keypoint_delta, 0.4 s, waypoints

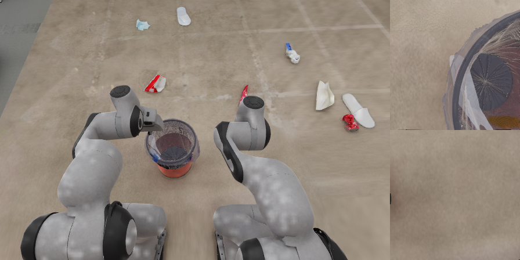R 197 866 464, 0 100 0, 100 0 -1, 78. L -223 864 510, 9 100 1, 100 -9 0, 46. Camera 1188, 1 85 52, 100 -1 0

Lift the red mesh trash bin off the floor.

L501504505502498497502500498
